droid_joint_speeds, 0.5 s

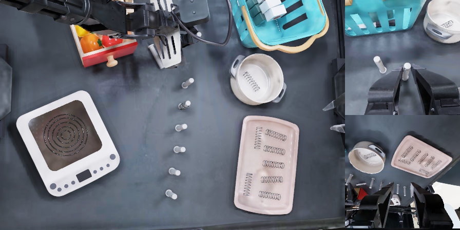R joints 15 -42 50 2 53 -2, -71 -239 175, -14 45 -88, -96 -29 0, 32. L joints 18 15 40 16 -22 -11, 119 -4 64, 15 -81 -56, -98 -17 -1, 10. Camera -120 202 715, 10 -22 -97, -3 -97 22

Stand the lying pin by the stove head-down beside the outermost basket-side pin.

[0.00, 0.00, 0.00, 0.00, 0.00, 0.00, 0.47, 0.00, 0.08, 0.02, -0.06, -0.09, 0.06, 1.00]
